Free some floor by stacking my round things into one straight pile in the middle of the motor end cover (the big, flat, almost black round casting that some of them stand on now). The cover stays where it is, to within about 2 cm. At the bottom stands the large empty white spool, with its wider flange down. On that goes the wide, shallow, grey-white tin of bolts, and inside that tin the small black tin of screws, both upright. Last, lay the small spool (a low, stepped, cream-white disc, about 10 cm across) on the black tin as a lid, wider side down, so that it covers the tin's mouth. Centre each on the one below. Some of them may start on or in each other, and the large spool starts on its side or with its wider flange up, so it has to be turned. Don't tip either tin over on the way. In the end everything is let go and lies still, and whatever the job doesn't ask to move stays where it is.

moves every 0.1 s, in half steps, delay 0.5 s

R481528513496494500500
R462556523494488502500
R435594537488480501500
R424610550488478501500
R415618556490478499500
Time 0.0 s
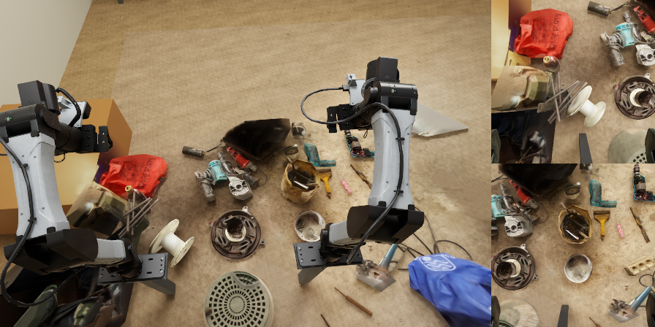C558 R566654378496588548600500508098 L389656364496590544600500508099

R413622557494480498500
R412622549496482496500
R412620547498482496500
R411622539498482496500
R409624533496482496500
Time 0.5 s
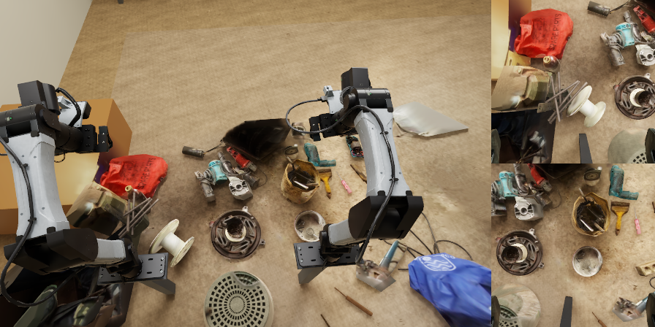C558 R553673382488593536597504523098 L389656364496590544600500508099

R408626525496482494500
R408628519496482494500
R409630509498484494500
R412632501496484494500
R412632493497482492500
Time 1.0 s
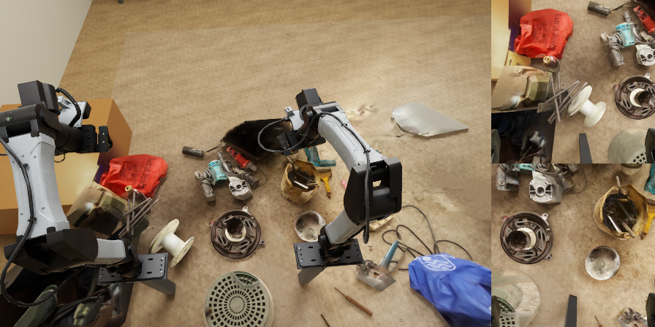C558 R533700387484596524591505540098 L389656364496590544600500508099

R415634489497482492500
R420636478497482492500
R422636472497482490500
R426636466497482490500
R427636464499482490500
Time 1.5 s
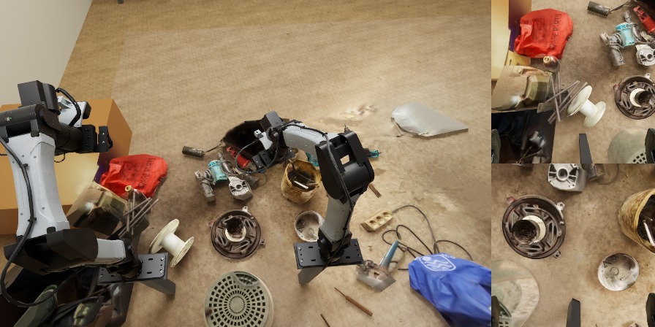C558 R514727385485598513584505555098 L389656364496590544600500508099

R426632466501482492500
R424628470503480492500
R431628462503480492500
R437630457501480490500
R453626454499480488500
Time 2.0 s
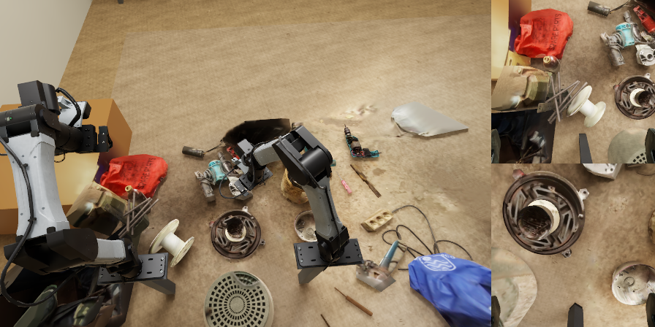C558 R499757375491600502573505568098 L389656364496590544600500508099

R463620457499482486500
R478606470501488490500
R487596481503494492500
R498582494502498494500
R502572500504502494500
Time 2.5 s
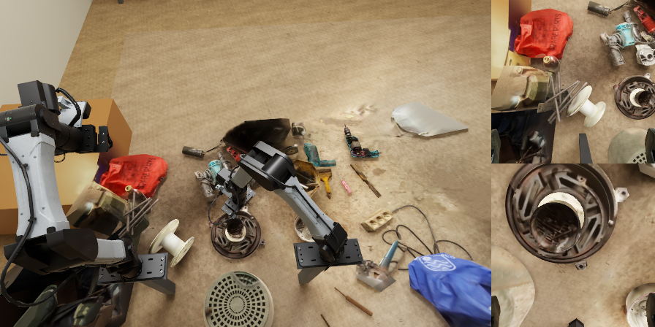C558 R486782365495600499562504578098 L389656364496590544600500508099

R504546502504502494500
R506524500504502494500
R506510500502500494500
R504508500
R506508498502500494500
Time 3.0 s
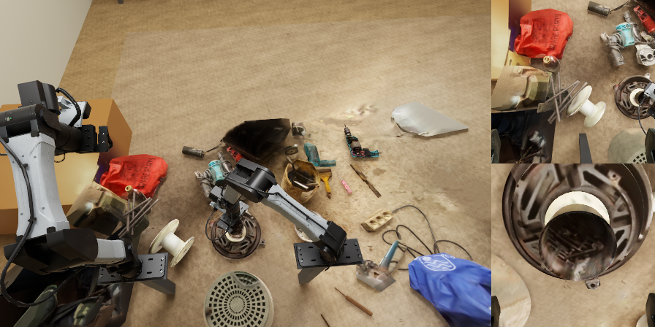C558 R481803360498600497556503583098 L389656364496590544600500508099

R508508499500500494500
R512510495500500494500
R512508495498502494500
R510504495
R508502495
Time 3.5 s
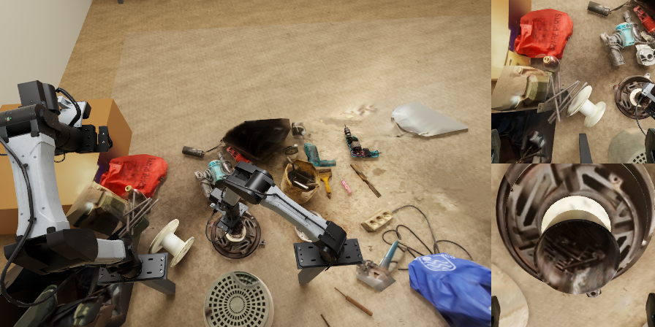C558 R480806360498600499556502583098 L389656364496590544600500508099

R506500496
R504500496
R504500496
hold
hold
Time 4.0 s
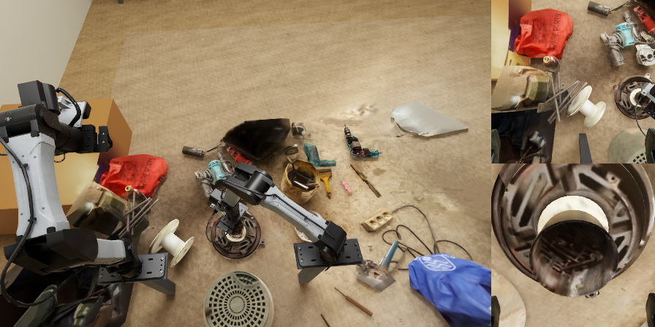C558 R481807360500600500557500582098 L389656364496590544600500508099

hold
hold
R496532502
R494564506
R496580506
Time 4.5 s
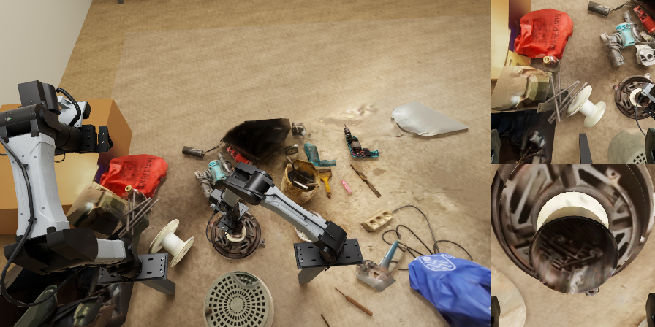C558 R482807360501600499557500582098 L389656364496590544600500508099

R504576500
R502562500
R496554506
R494532506
R498514504
hold
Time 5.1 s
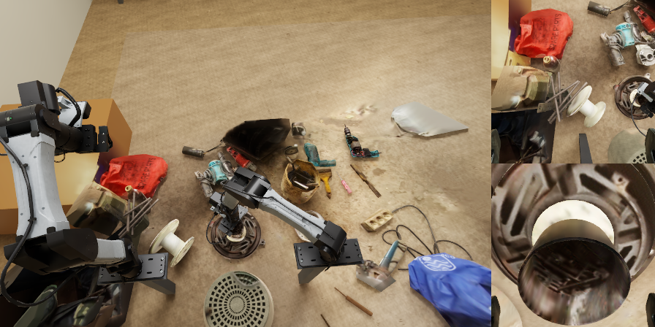C558 R481819360502600499557500582098 L389656364496590544600500508099

R496498506
R496498506
R496498506
R498498504502500502460
R498498502500500500460
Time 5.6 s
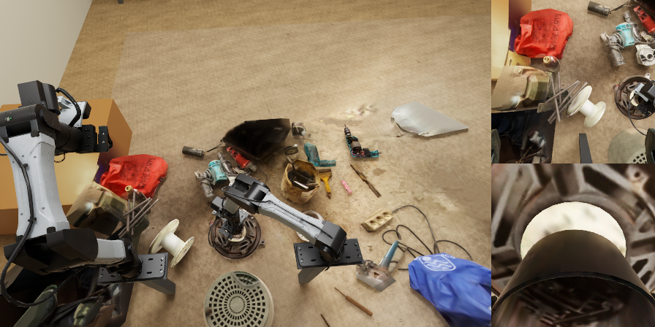C558 R481826360501600499557500582098 L389656364496590544600500508099

R498498502500500502460
R498498500500500502460
R498498500500500502460
hold
hold
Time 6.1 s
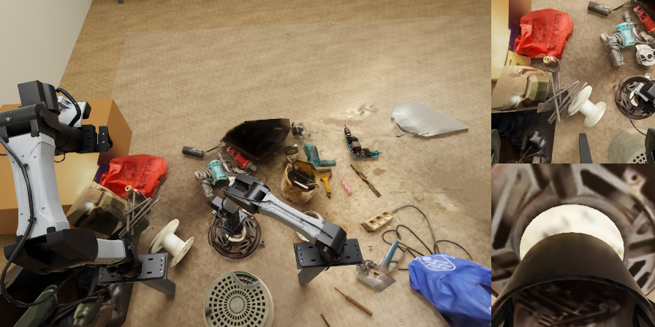C558 R481826360501600499557500582079 L389656364496590544600500508099

R498466500
R498434500
R528426504500510502490
R534422523504522506490
R551442540509536511490
R570466550511548513490
R587484545511552513490
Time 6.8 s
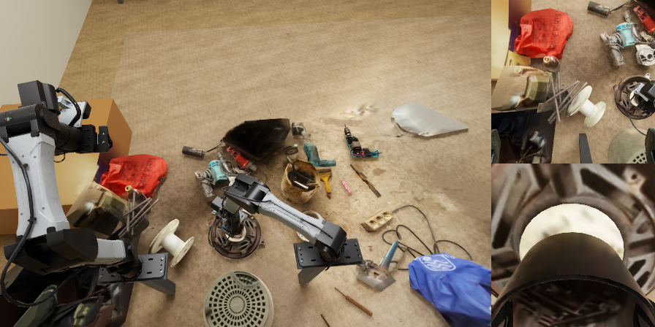C558 R485825358504600498557500582080 L389656364496590544600500508099

R593490541511554511490
R589488543513552511490
R584490551515552513490
R588492555517552513490
R594494554515552511490
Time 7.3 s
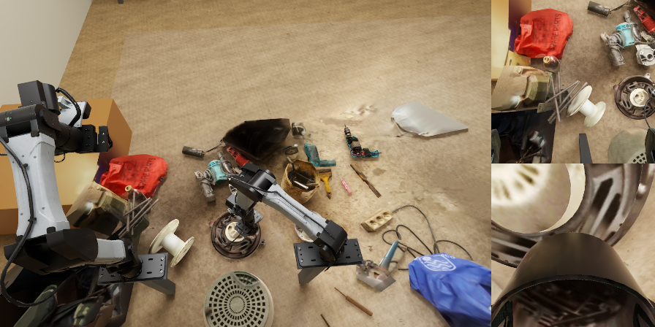C558 R505819357507600494573499569080 L389656364496590544600500508099

R603498542513550507490
R610502533510548505490
R617508523508546505490
R623512512506546502490
R624514500502542502490
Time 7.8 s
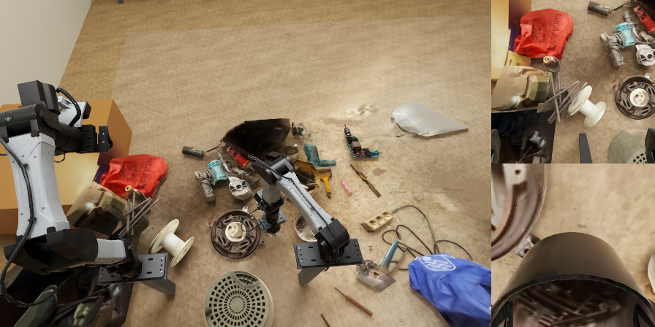C558 R530820361503600495593499538080 L389656364496590544600500508099

R619514493500538500490
R601522496500532500490
R586530503502528500490
R556542504502514500490
R534548507
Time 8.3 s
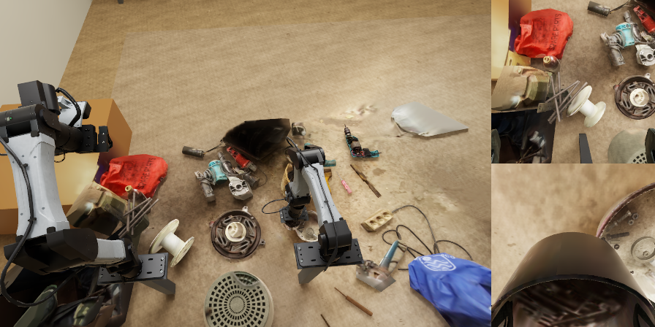C558 R555821367500600500600500499080 L389656364496590544600500508099

R512534501
R503518492
R499504492
R498500494
R498502494
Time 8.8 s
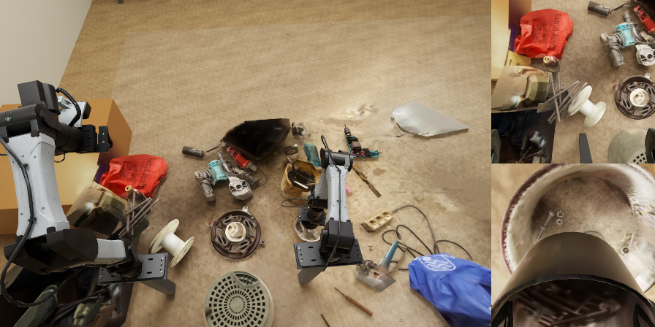C558 R573828367500600500597500478080 L389656364496590544600500508099

R498500494
R498502494
R498502494
R498500494
R498500496
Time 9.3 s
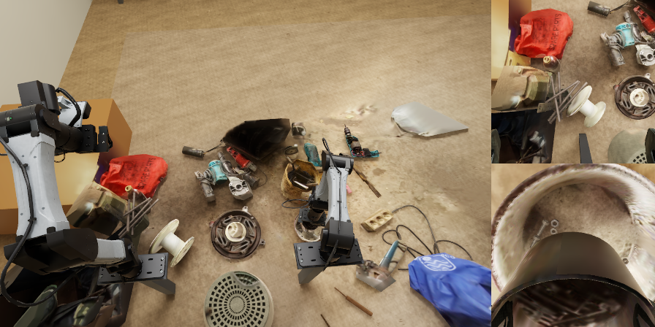C558 R573830367500600500598500479080 L389656364496590544600500508099

hold
hold
hold
hold
hold
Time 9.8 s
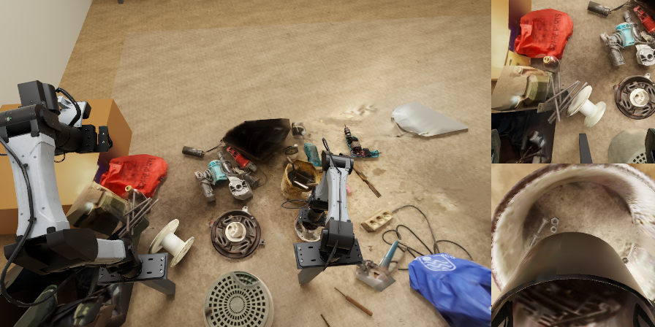C558 R573830366500600500598500481080 L389656364496590544600500508099

R506520500
R512538501
R518550503
R520550502
R514538501
R508528503
R504514500
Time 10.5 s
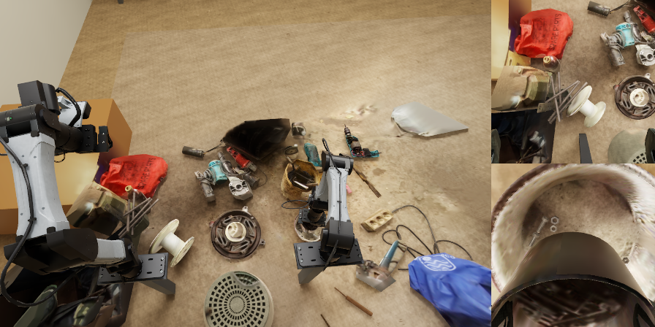C558 R573832366500600499598500481080 L389656364496590544600500508099

R504506502
R504502504
R504500504
R504500504
R504500504
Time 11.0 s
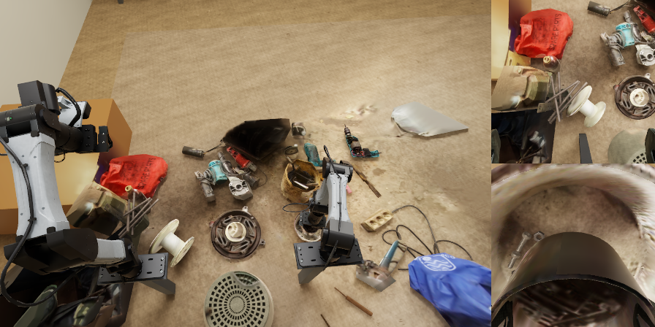C558 R575841366500600499598500481080 L389656364496590544600500508099

R504500504 L507534513496504502500
R504500504 L514568527494508502500
L521610540490514503492
L528626552492518505492
R500500500500500500519 L534636557495518508491
R500500500500500500519 L537642559497518510494
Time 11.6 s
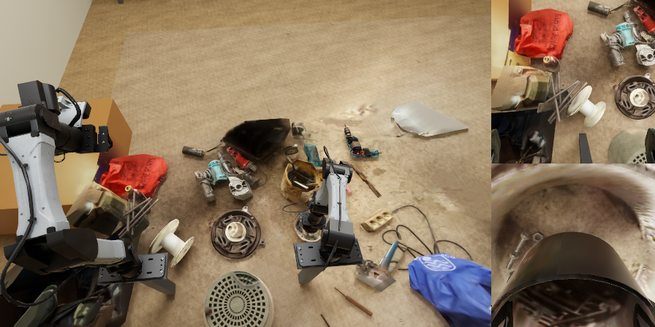C558 R575841366500600499598500481080 L389657364496590544600500508099

R500500500500500500516 L540646553497518510492
L540646547499518510495
R500476500 L543644536501516512493
R500452500 L546646526501516512494
R502412506 L547646514501516512492
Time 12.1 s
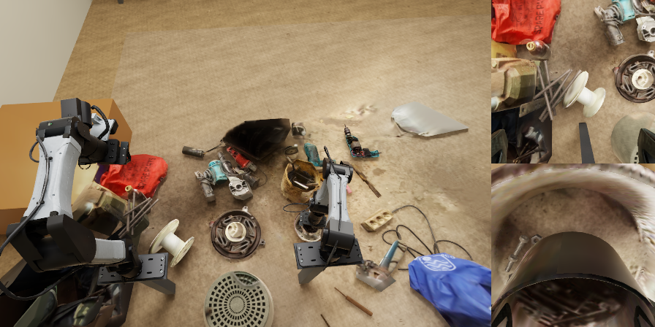C558 R576841366500600499598500481089 L396682368501595532600500498087

R504380524 L544646505501516512495
R462392543512484499500 L543646493503516512492
R418416548514468499500 L543644487503518512494
R369448532512452499500 L540642477503518512493
R345462512508448501500 L538640471505518512495
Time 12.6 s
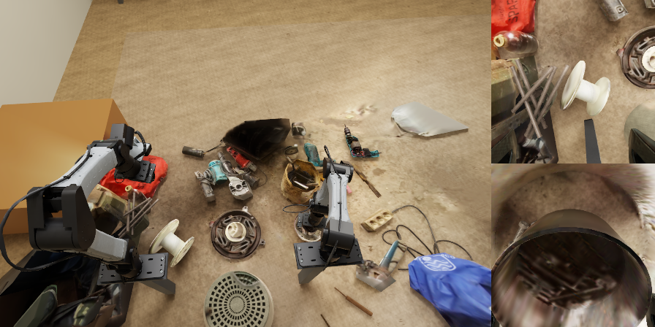C558 R574837361499600494598500481097 L407719369500598521598504481074

R345466512510452501500 L533636460505520514495
R346462522512456503500 L530634454507520515500
R341460528514458503500 L522630448507520515500
R338458523510458505500 L517626441509520515500
R336460515506458502500 L511616443509522515500
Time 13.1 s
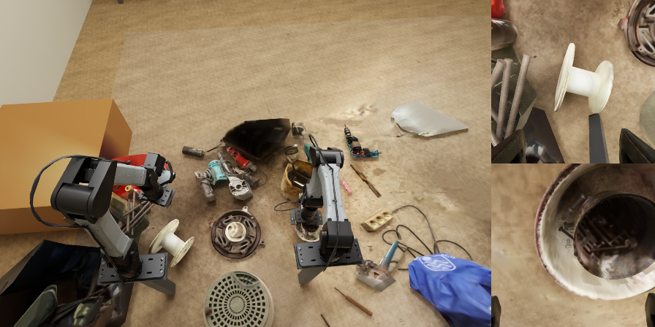C558 R557823362501600494600500507097 L416751358495599512594509466062

R334462515504458502500 L506606446511522515500
R334460513504456502500 L504596472513514509500
R337458505502454502500 L503590490514508505500
R352458500500456500500 L505578510514500501500
R364458497498458500500 L507568515512500501500
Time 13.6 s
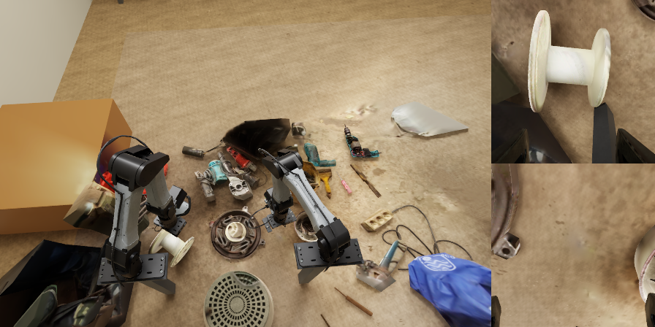C558 R527819360502600498589499545097 L420780341486599507585516449060

R382470499498460498500 L501540508508500503500
R398486496498460498500 L496518502
R435512491496472496500 L492504495
R475544480494484494500 L491502493
R514548469493494489500 L489504491500500506500
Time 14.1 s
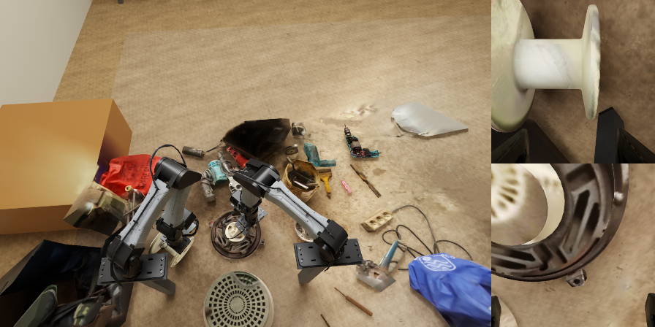C558 R495816361500600500570500571097 L420798335483598512580520444060

R524534470493496489500 L489504489498500506500
R510510481496498494500 L489504489
R492500493 L493502491
R490498495 L494502494
R488500495 L494500494
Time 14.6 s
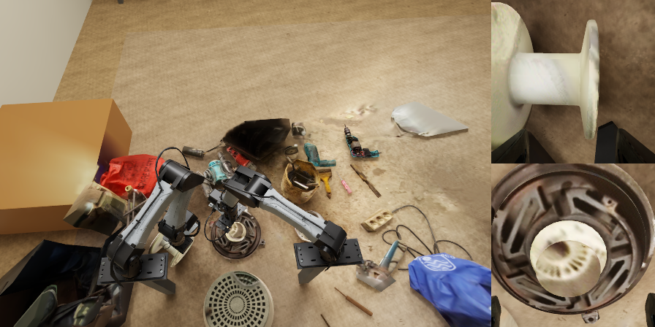C558 R479817363499600501558500581097 L421800337484598514580521445060

R490500495 L495500492
R492500499 L495500492
L495500492
L494500494
R504502498 L496500494
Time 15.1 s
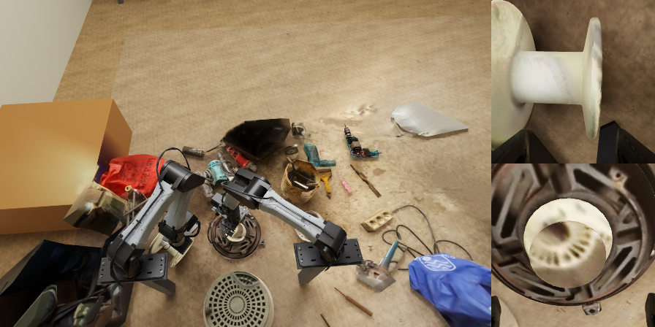C558 R482819361501600499557500582097 L421801337483597515580523445060

R504502498 L498500496
R504502498
R504502498
R504502498
R504502498
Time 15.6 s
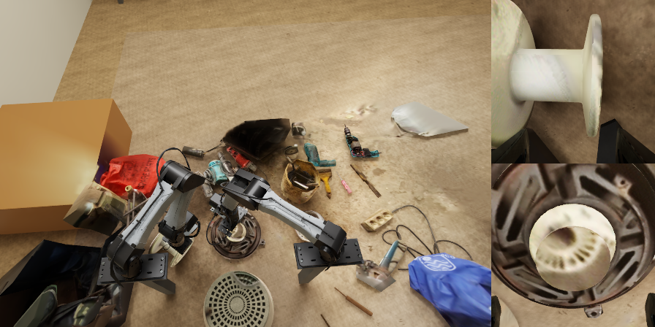C558 R480818361501600500557500582097 L420801336482597514580523444060

R504502498
R504502498
R504502498
R504502498
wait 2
R504526498
R504550498
R500564500
R494562504
R485548511
R481540515
R483536513
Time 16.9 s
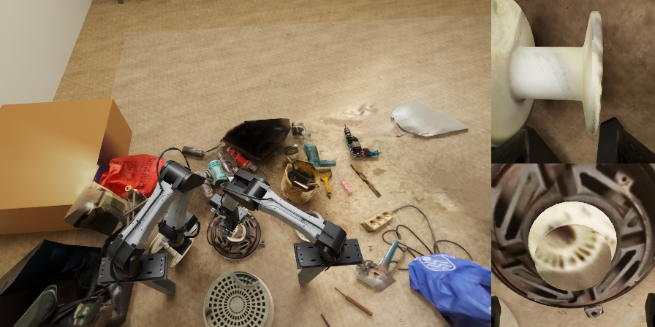C558 R481820360502600499557500582097 L420801336482597513580523444060

R487536507
R492522505
R494508504
R492494505 L501532492
R485490511 L501562484
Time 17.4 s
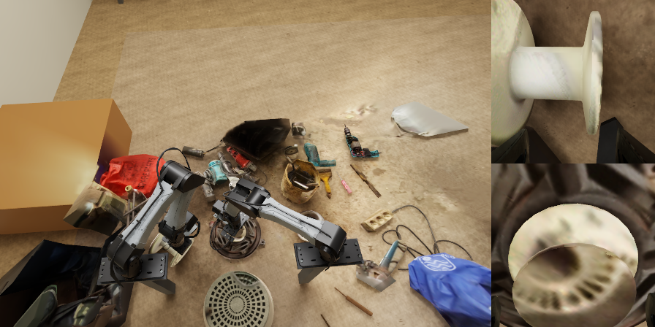C558 R482835360501600499557500582097 L420801336482597513580523444060

R485492511 L503582488
R485492511 L508580505506500496500
R485492509502500504460 L514570525511500493500
R491494507500500502460 L514564531511500491500
R494494506500500502460 L512540527511500493500
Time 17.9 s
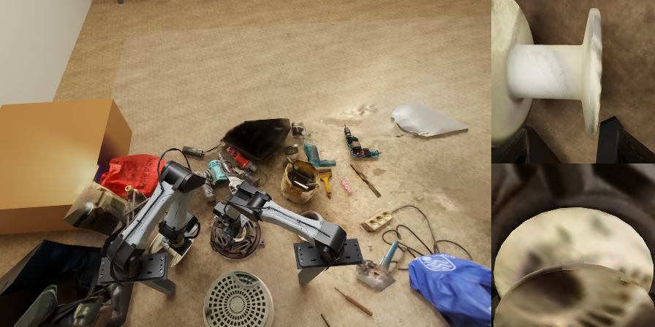C558 R483839359502600499557500582097 L419803334481597512580523444060

R492494503500500502460 L510518523508502495500
R492464501500498502460 L510502523508500495500
R492432503500498502460 L512500525508500495500
R527422514500510502490 L512500523508500495500
R539422539505522508490 L510500523506500494500
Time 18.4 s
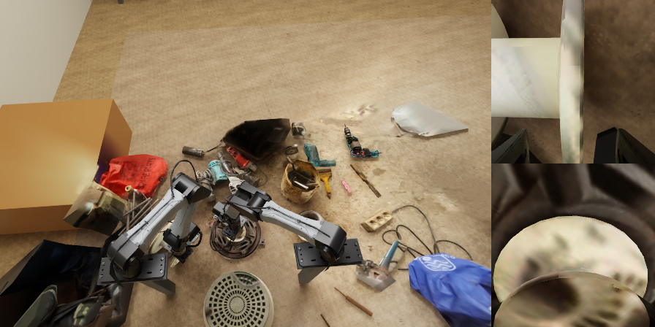C558 R482838360502600499557499582074 L418820331480597510579523443060

R570448558511536515490 L508500521506500496460
R601476564511544513490 L507500517504500496460
R620494560511548511490 L507500513504502498462
R620498558511548511490 L505500508502502498480
R614494561515546511490 L504500506502500500486
